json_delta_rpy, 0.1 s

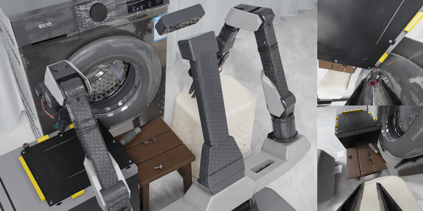R 310 -196 466, 14 45 -88, 95 -31 0, 19. L 423 247 489, 37 -48 -79, 88 47 12, 17. Camera -581 575 1467, 61 -42 -67, -56 -83 0

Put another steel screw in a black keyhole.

{"right": {"position": {"x": -0.6, "y": 1.0, "z": 0.5}}, "left": {"position": {"x": 11.6, "y": 11.5, "z": -3.5}, "rotation": {"roll": 1.2, "pitch": 3.0, "yaw": 5.1}, "grip": 0.00}}
